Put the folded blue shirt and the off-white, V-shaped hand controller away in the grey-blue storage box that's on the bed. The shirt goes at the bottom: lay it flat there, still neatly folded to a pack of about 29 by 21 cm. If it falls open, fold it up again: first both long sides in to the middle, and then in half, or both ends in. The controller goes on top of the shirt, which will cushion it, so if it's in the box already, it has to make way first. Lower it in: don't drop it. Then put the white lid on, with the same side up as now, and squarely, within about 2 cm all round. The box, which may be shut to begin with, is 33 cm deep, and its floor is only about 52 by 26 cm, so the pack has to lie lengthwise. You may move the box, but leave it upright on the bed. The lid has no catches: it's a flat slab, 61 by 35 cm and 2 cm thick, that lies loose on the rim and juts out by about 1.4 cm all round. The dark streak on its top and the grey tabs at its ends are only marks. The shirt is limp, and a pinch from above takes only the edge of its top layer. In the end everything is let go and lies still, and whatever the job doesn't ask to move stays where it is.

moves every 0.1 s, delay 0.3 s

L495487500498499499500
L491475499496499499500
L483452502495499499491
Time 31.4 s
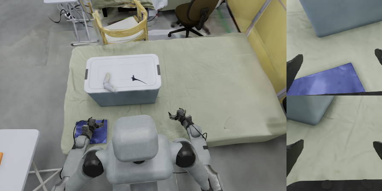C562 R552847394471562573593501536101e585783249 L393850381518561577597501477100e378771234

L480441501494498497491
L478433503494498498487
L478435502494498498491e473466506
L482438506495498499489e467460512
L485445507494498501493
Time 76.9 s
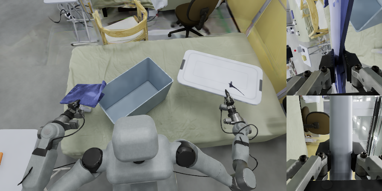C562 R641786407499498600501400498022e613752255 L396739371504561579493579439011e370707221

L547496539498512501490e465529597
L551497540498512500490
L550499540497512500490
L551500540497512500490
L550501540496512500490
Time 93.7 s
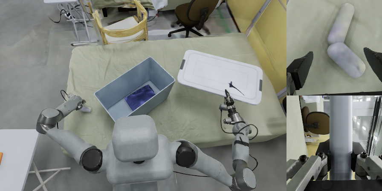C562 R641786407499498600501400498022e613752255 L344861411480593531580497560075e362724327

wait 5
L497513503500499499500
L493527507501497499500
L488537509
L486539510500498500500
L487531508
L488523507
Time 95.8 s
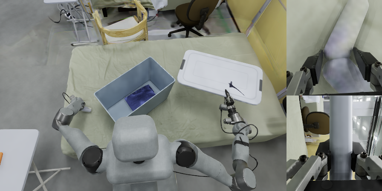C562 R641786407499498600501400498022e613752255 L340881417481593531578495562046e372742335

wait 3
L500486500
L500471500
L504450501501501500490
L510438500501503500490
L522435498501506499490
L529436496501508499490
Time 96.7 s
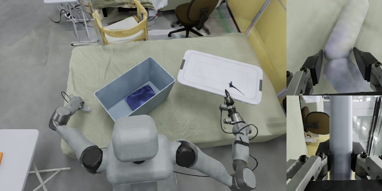C562 R641786407499498600501400498022e613752255 L339873416481593530578496562046e369736333

L532438493501509499490
L531437494501509499490e482470462
L531436494501509499490e484475462
L532435496502509498490
L533436498502510498490
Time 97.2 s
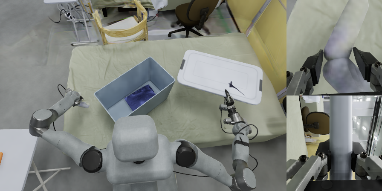C562 R641786407499498600501400498022e613752255 L348843413483593533584496554046e358715320

L532439497502510499490
L535444499502510500490
L537448500501510500490e500482486
L540455501501511499490e502481494
L539460502501511500490
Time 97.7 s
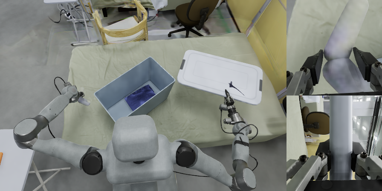C562 R641786407499498600501400498022e613752255 L362814409490593535592495540046e352705304

L542469502501511500490
L546474505501512500490
L550481507500513500490e511478517
L552485509500513501490e515475522
L553494509500514501490
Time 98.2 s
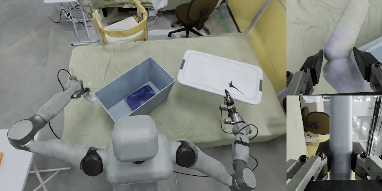C562 R641786407499498600501400498022e613752255 L381795409497593537597494522046e353697302

L556501510500514500490
L560509512500514500490e525483538
L563513515500515501490e531482543
L559520514499514502490
L556523515499513501490
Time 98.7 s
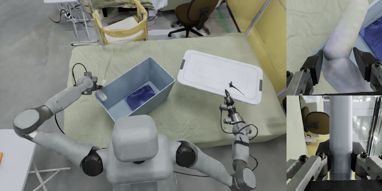C562 R641786407499498600501400498022e613752255 L408791414506593536600494499046e361689314

L555525517500513500490
L553527518500512500490e538502541
L550532517500511500490e541504540
L545535518500510501490
L539541517500509501490
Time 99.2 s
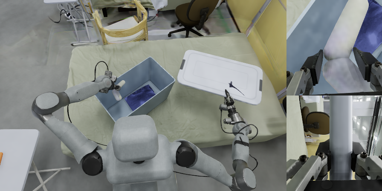C562 R641786407499498600501400498022e613752255 L438802421514593533597495474046e377687335

L539544518500508500490
L536549518500507499490
L532553519500506500490e536537527
L528556519500505500490e536542524
L527558519501505500490
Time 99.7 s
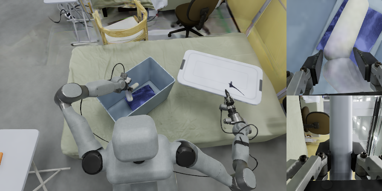C562 R641786407499498600501400498022e613752255 L461821429519593530591495458046e396697353

L522559518501504500490
L520558516500504500490
L512554512
L504551509501501501490e518548500
L499541505e511540497
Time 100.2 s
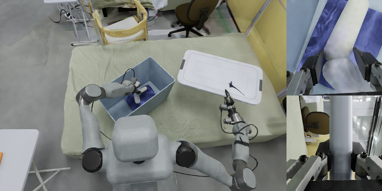C562 R641786407499498600501400498022e613752255 L477849437523593528586494448046e413718362

L500532501
L502520502
L500515502
L499509502
L499507501
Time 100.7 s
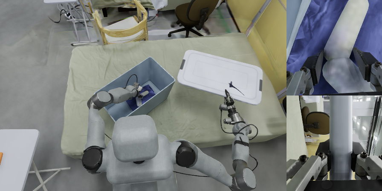C562 R641786407499498600501400498022e613752255 L479872439523593528585495447045e422737362

L499504500
L498503499
L498503498
L498503498
L498503498
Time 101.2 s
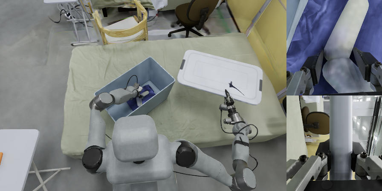C562 R641786407499498600501400498022e613752255 L480873440523593528585495447045e424741362

L498503498
L498503498
L498503498
L498503498500500500529
L498503498500500500529
L498503498499500501526
L499500499500500501509
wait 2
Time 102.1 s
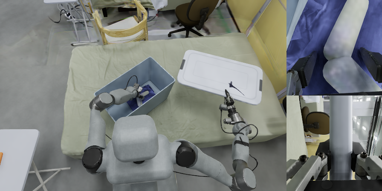C562 R641786407499498600501400498022e613752255 L479874440523593528585495447069e424741362

hold
hold
L499485501
L499471500
L496451499
L493440494
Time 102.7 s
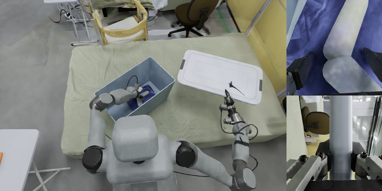C562 R641786407499498600501400498022e613752255 L479873439522593528585495447073e422737362

L482437488
L474441483500502499500
L468445478
L466446478500502499500
L465447477
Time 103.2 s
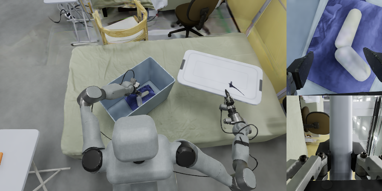C562 R641786407499498600501400498022e613752255 L472849438523593529585496447073e410719361

L463447478
L462448479
L460450481e472456463
L457453483501499499500e476457460
L453455485502498499500
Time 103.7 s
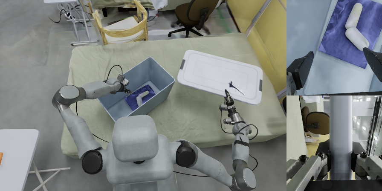C562 R641786407499498600501400498022e613752255 L451820427524593528584495446073e387696346

L447460487503496499500
L446464489504494499500e477475454
L442470492504492499500e483478457
L438474494505492500500
L434481494504492500500
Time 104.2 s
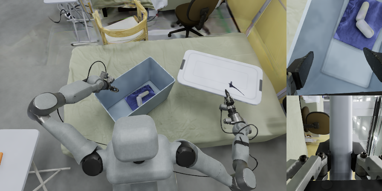C562 R641786407499498600501400498022e613752255 L426799421525591533587494450073e373681326

L435485493503492500500e486494464
L433488495503492500500e492492470
L430490496503493502500
L429494495503493502500
L432495494502494501500
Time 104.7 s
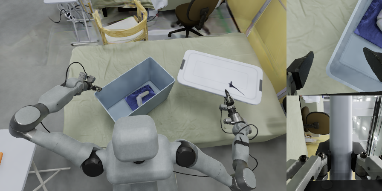C562 R641786407499498600501400498022e613752255 L398790418521589541592496461073e364677308

L443496495502495501500e501495491
L451496497502495502500e505490498
L467498497500497502500
L478499498
L491499500
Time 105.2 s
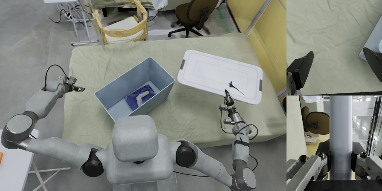C562 R641786407499498600501400498022e613752255 L367787417515587546595499470073e360677299

L495500500e503496502
Le503496503
hold
hold
hold
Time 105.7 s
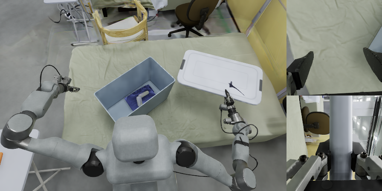C562 R641786407499498600501400498022e613752255 L360787416513587546596500471073e362675299

hold
R486501500500498500490
R473503501500496500490
R451505500501491501490
R439505498501488501490
R433504497500486501490e504491502
R434502497500486501490e507488505
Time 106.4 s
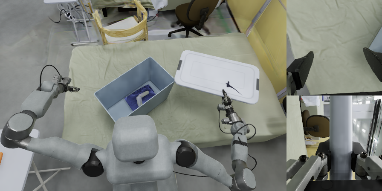C562 R634786408495497600501400497022e613752255 L360787416513587547596501471073e362675299

R433503497500485500490
R433504496500485500490
R433502496500485500490
R433500496500485500490e510488519
R433500496500484500490e512486524
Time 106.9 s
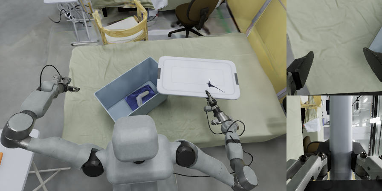C562 R599789407469497595502400497022e615749257 L360787416513587547596501471073e362675299

R433502495500484500490
R434503494500485500490
R434500495500485500490
R434500495500484500490e510488539
R434500495500484500490e508491541
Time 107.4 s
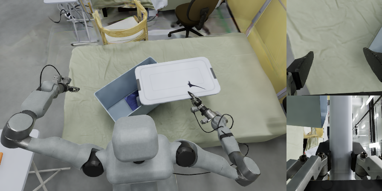C562 R567790406446497584502400498022e619745268 L360787416513587547596501471073e362675299

R435501494500485500490
R435500493500485500490
R436496493500485500490
R438493493501486501490e489528523
R450494494501489501490e491521522
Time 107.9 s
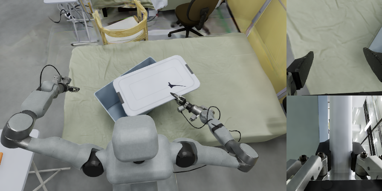C562 R538791405427498568502400499022e621746282 L360787416513587547596501471073e362675299

R460498493500491500490
R478504496500495500490
R490507498
R499506500e501497506
R500503500e503493506
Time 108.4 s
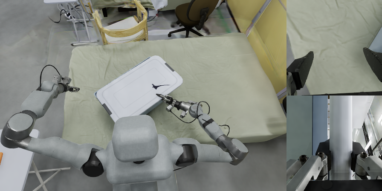C562 R513790402415498553502400499022e617757290 L360787416513587547596501471073e362675299

hold
hold
hold
hold
hold
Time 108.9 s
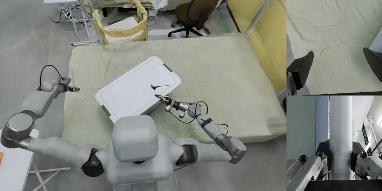C562 R512792402414498552502400499022e617758292 L360787416513587547596501471073e362675299

R500504500
R500508500
R499512499
R499513499e500499506
R499511499e501496508
R500510500
R500506500
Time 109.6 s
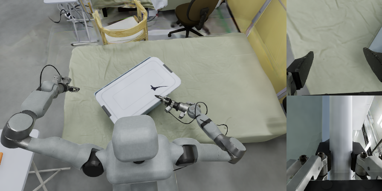C562 R512795402415497552503400499022e616759292 L360787416513587547596501471073e362675299

R499503500
Re502496504
Re502495504
hold
hold
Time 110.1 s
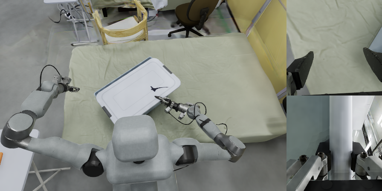C562 R511798402415497552503400499022e616758294 L360787416513587547596501471073e362675299

hold
hold
R500501499500500500515
R500501499500500500515
R500501500500500500513
R500503499499500499505
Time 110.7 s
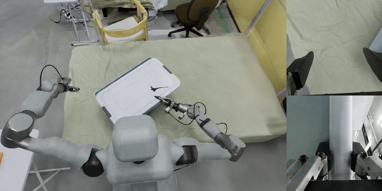C562 R511798402415497552502400499022e617758295 L360787416513587547596501471073e362675299

R501504499
R501504499
R501503499
R507502492
R513502485
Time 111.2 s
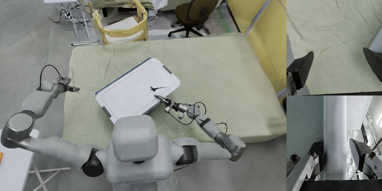C562 R511797402415497552503400499036e617756295 L360787416513587547596501471073e362675299

R521501474
R526500467
R509497466
R489493468
R477487472
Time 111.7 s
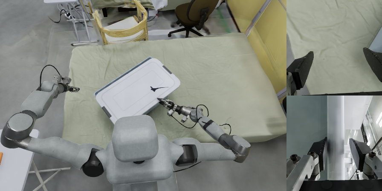C562 R518797395415497552503400499036e620749293 L360787416513587547596501471073e362675299

R477488478
R483492485
R489495490
R496499495
R499499498
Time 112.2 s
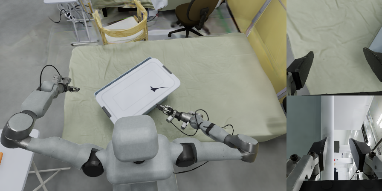C562 R513793382415497552502400499036e624736291 L360787416513587547596501471073e362675299

hold
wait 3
R496500504
R492500508
R488498514
R487498518
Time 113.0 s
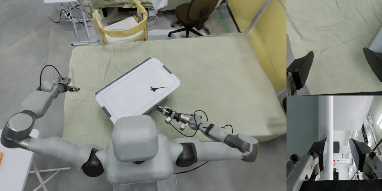C562 R510793381415498552502400500036e623737291 L360787416513587547596501471073e362675299

R487497520
R488497519
R490497516
R491498513
R494499509
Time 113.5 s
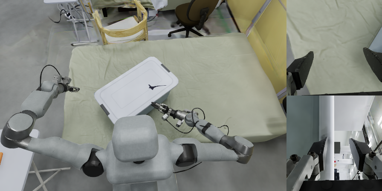C562 R505793387414498552502400500036e621746291 L360787416513587547596501471073e362675299

R496499506
R499499504
R500499502
hold
hold
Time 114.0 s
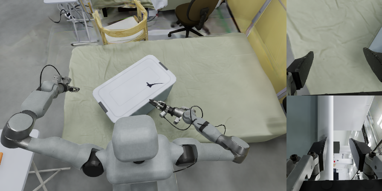C562 R502793392415498552502400499036e619752292 L360787416513587547596501471073e362675299

R509499496500500500510
R519498492500500500510
R531498486500500500526
R538497481500500500521
R535499482500500499525
R529500485499500498515
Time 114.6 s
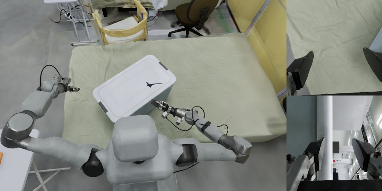C562 R509791389415496552504400499051e621744292 L360787416513587547596501471073e362675299

R519501490499500499513
R511502492499499499507
R505502496
R503502499
hold
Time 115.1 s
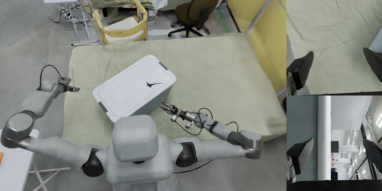C562 R521790382414497552503400499079e625726294 L360787416513587547596501471073e362675299

hold
hold
hold
hold
hold
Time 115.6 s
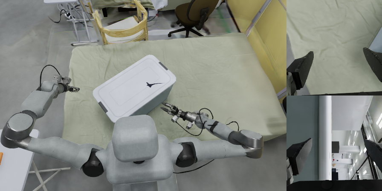C562 R522790382414497552503400499080e625725294 L360787416513587547596501471073e362675299

hold
hold
hold
hold
hold
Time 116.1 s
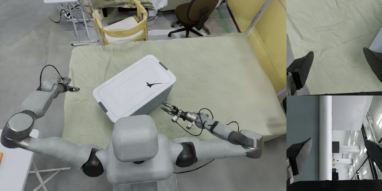C562 R522790382414497552503400499080e625725294 L360787416513587547596501471073e362675299

hold
